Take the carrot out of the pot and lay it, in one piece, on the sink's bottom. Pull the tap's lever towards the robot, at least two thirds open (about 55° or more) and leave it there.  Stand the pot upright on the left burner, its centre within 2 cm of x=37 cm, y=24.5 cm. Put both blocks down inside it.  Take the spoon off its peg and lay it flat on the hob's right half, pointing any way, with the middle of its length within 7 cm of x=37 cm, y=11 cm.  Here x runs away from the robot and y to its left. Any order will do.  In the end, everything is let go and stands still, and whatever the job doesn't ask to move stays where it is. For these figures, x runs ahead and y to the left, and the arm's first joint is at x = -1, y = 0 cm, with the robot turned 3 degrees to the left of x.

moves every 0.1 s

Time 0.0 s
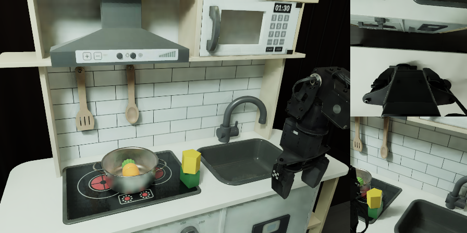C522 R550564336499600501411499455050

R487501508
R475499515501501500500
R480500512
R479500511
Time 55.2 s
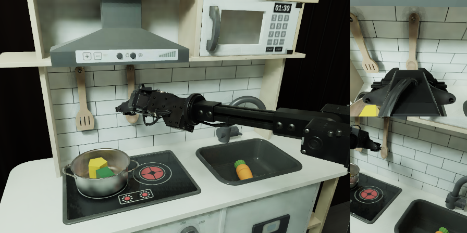C522 R480556396461540583410501457033

R500496512503501501500
R500498513
R500495513502502502500
R500495511502502502500
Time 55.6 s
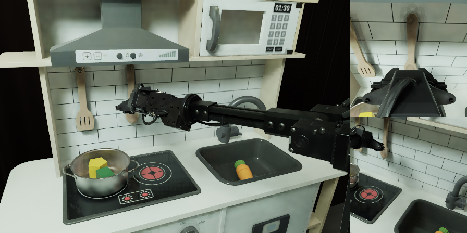C522 R479556400461538584409501458033

R500496510
R500495510502501502500
R500496510502501502500
R501496508
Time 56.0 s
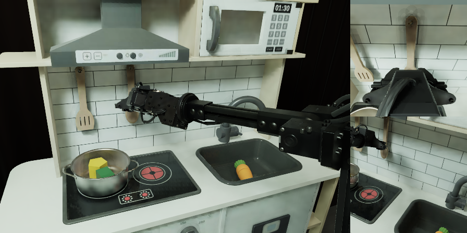C522 R478556403461537584409500458033

R502496506
R502496504
R501496502
R501496502
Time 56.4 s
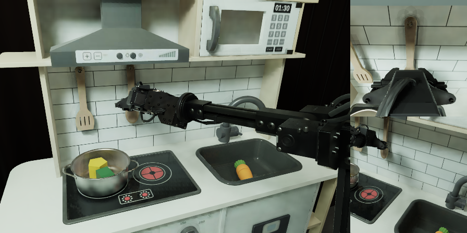C522 R478555404461536585409500458033

R502496502
R502497502
R501499502
hold
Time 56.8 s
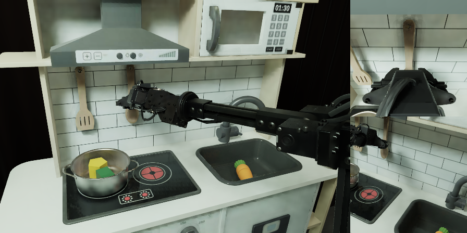C522 R478555404461536585409500459033

hold
hold
R497501508
R494503517
R495505518
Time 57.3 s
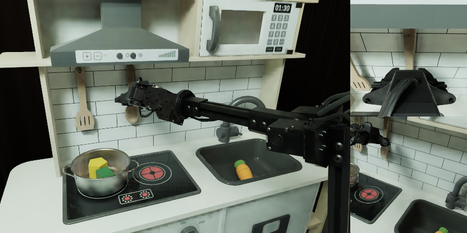C522 R477554408461534586409500459033

R496506514
R497505509
R498503506
R499502503500500500467
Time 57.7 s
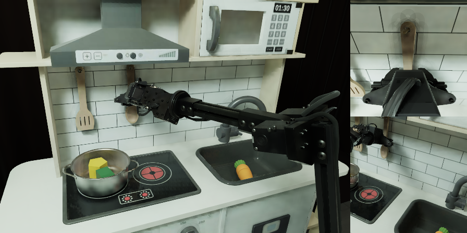C522 R476555411462535586409501459033

R500501501500500500467
R500500500500500500482
R500501500499500500485
R500501500499500500485
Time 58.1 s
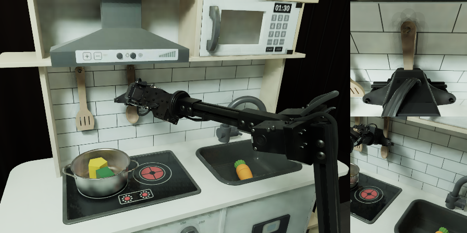C522 R476555412462535586409501459015

R500501500500500500485
R502499490
R504498481499500499490
R502499484
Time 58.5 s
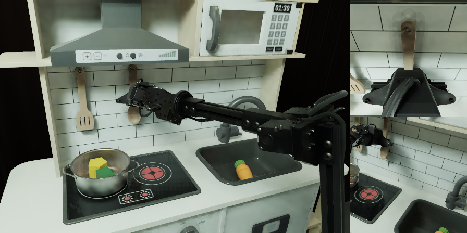C522 R477555410462535586409501459015

R503497485
R505497484
R504497485
R505496489
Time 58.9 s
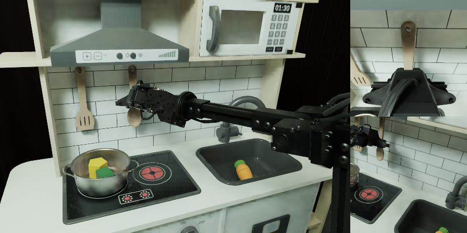C522 R478555405461536585409500458015

R505496490
R504497489
R503497489
R502497489
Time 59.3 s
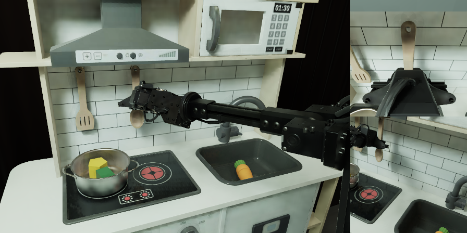C522 R480555403462536585409500459015

R502496488
R502497490
R500497494
R500498496
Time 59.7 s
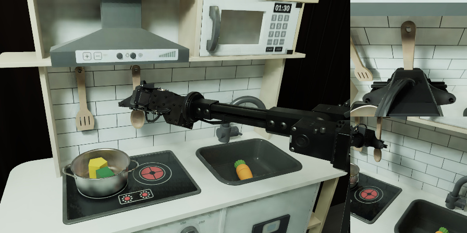C522 R480554401462536585409500459015

R500500496
R500499496
R500499496
R500499497
R500499498
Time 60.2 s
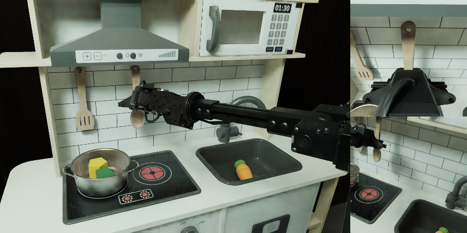C522 R480554400462536585409501459015

hold
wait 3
R508507498493501497490
R516514496486502495490
R516512494484501495490
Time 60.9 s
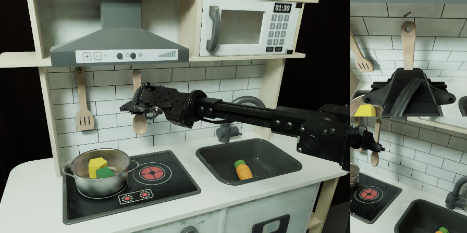C522 R482558397464548580409501458015

R514508494485501496490
R514509494485501496490
R515512493484501495490
R514514495483501495490
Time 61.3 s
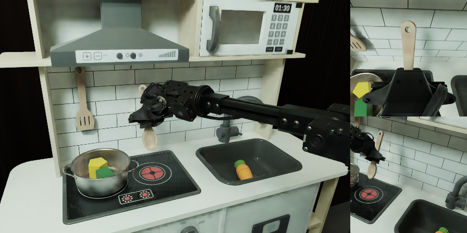C522 R488565392471569566409501459015

R513517496483501495490
R513517495483501495490
R513516494483501494490
R512515495483501494490
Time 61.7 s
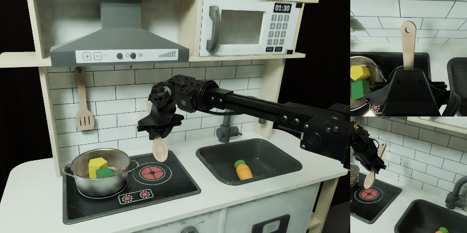C522 R493569388477584550409499459015

R511516496482501495490
R510516497483501495490
R509515498483501494490
R506514498482500494490
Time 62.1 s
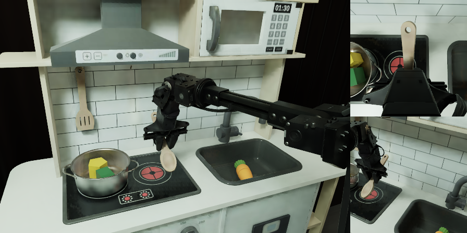C522 R498575384487596525408498460015

R505515500482500495490
R504515501483501495490
R504514502483501494490
R502514502482500494490
